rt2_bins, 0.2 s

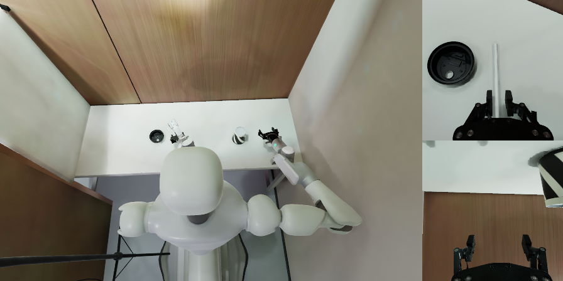R 490 -364 158, 84 16 -53, -19 98 0, 69. L 525 171 57, 64 46 -61, 58 -82 0, 19. Camera -113 -45 1230, 45 0 -89, -1 -100 0

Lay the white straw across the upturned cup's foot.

0 128 128 128 128 128 128 0 135 134 117 128 128 128 188
